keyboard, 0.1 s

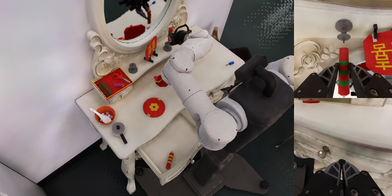R 468 1283 840, -73 54 43, 51 0 86, 0. L 133 1010 1041, -55 50 67, -78 0 -63, 22. Camera 1357, 0 85 52, 100 0 0

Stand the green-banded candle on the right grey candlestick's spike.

L> f1 w1 x22
